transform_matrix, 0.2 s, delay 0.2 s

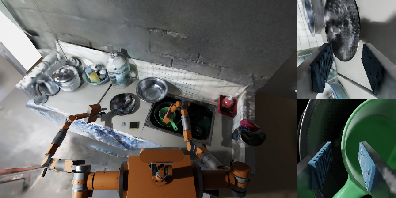R 562 -89 166, 8 28 -96, 90 -44 -5, 32. L 592 433 264, 54 -60 -59, -39 44 -81, 34. Camera -116 37 1493, 56 1 -83, -1 -100 -2
right matrix: 0.434 0.897 0.078 0.562 0.856 -0.438 0.276 -0.089 0.281 -0.053 -0.958 0.166; gripper: 0.032
left matrix: -0.747 -0.393 0.537 0.592 -0.665 0.438 -0.605 0.433 0.002 -0.809 -0.588 0.264; gripper: 0.034

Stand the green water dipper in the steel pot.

right matrix: 0.433 0.897 0.092 0.558 0.854 -0.440 0.276 -0.109 0.288 -0.041 -0.957 0.242
left matrix: -0.747 -0.392 0.537 0.592 -0.665 0.438 -0.605 0.433 0.002 -0.809 -0.588 0.264; gripper: 0.033
